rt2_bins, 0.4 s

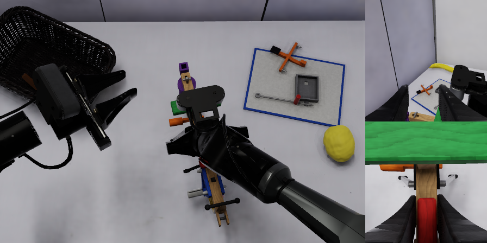R 350 -18 142, 49 12 -86, 23 -97 -1, 18. L 358 110 318, 55 -83 -5, -83 -54 -11, 29. Camera 28 14 931, 40 0 -92, 1 -100 0

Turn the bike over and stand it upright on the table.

0 128 127 122 128 128 128 255 133 124 114 135 134 123 182
